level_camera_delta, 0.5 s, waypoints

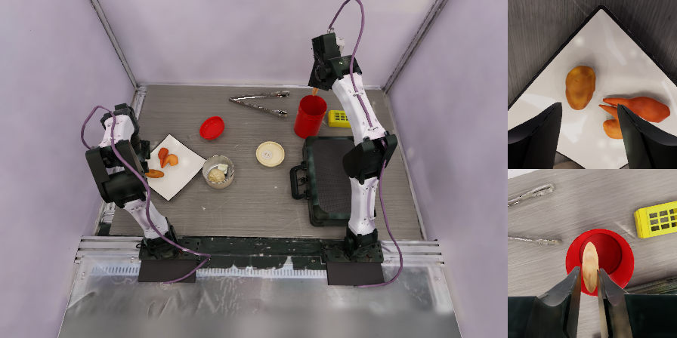R 234 719 717, 15 69 71, 97 6 -25, 14. L -385 901 493, -26 96 -7, -10 4 99, 51. Camera 981, 1 88 47, 100 -1 0

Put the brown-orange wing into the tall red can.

R507508493495498494486 L489507494498499506501
